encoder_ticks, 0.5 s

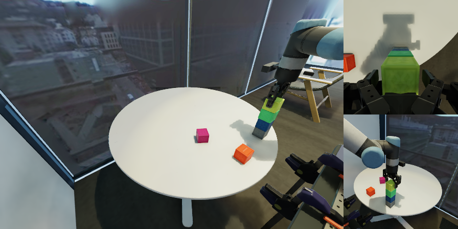R joints -218 -83 123 -129 -90 -38, 438 -171 197, 0 1 -100, 0 -100 -1, 75. Camera 275 490 505, 69 -45 -57, -57 -82 -4
-432,1099,3447,576,1025,1618,75

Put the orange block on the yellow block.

-412,1015,3396,710,1025,1638,85
